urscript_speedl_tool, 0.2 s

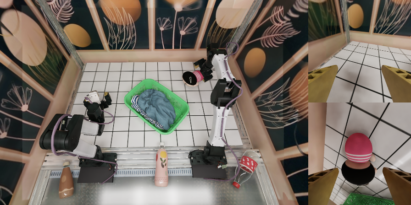R 321 739 657, -9 95 30, 46 30 -83, 93. L -350 724 459, -30 17 94, 95 -4 31, 93. Camera 849, 0 87 50, 100 0 0

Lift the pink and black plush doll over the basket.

speedl(in_tool([-0.003, 0.004, -0.003, 0.00, 0.00, 0.00]), a=5) # right
rq_move(0) # right
speedl(in_tool([0.000, 0.000, 0.000, 0.00, 0.00, 0.00]), a=5) # left
rq_move(0) # left
